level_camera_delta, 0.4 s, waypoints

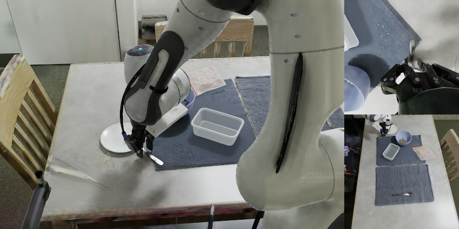R -81 817 819, -1 100 -1, -64 -2 -77, 40. Camera 837, 0 64 77, 100 0 0

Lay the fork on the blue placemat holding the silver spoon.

R499502506502502498501
